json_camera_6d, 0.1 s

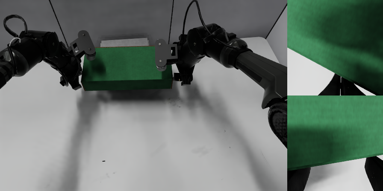R 97 -86 713, -21 19 96, -2 -98 20, 66. L -200 -70 717, 13 20 97, 41 88 -23, 0. Camera 677, 0 -55 -84
{"right": {"position": [0.097, -0.086, 0.713], "rotation": [-0.977, -0.026, -0.210, -0.016, -0.981, 0.195], "gripper": 0.066}, "left": {"position": [-0.200, -0.070, 0.717], "rotation": [0.905, -0.424, -0.033, 0.406, 0.884, -0.231], "gripper": 0.000}}

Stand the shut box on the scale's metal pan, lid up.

{"right": {"position": [0.057, -0.129, 0.711], "rotation": [-0.956, 0.030, -0.293, -0.068, -0.990, 0.121], "gripper": 0.066}, "left": {"position": [-0.164, -0.119, 0.718], "rotation": [0.896, -0.429, -0.118, 0.407, 0.897, -0.174], "gripper": 0.000}}
